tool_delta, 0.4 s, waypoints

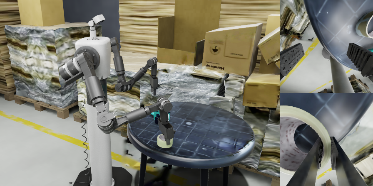R 172 818 1350, 16 99 4, 30 -1 -95, 12. L 120 746 2062, 0 100 0, 19 0 -98, 80. Camera 877, 0 34 94, 100 0 0

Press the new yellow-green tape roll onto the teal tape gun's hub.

R547377437501501499488 L500500500500500500501
